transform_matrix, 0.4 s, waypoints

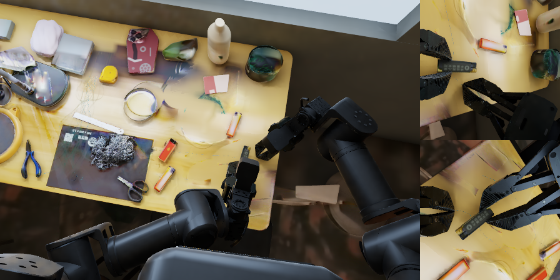R 336 -100 17, -35 33 -88, 69 73 0, 0. L 290 -49 39, 61 -6 -79, -10 -99 0, 21. Camera 179 31 928, 19 3 -98, 17 -98 0
right matrix: -0.634 0.688 -0.352 0.336 0.603 0.725 0.332 -0.100 0.483 -0.002 -0.875 0.017; gripper: 0.000
left matrix: 0.785 -0.103 0.610 0.290 -0.081 -0.995 -0.065 -0.049 0.614 0.001 -0.790 0.039; gripper: 0.021

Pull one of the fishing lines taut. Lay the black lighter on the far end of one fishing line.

right matrix: -0.635 0.689 -0.351 0.337 0.603 0.725 0.333 -0.101 0.483 0.000 -0.875 0.016
left matrix: 0.785 -0.103 0.611 0.292 -0.082 -0.995 -0.062 -0.060 0.614 -0.002 -0.789 0.028; gripper: 0.000
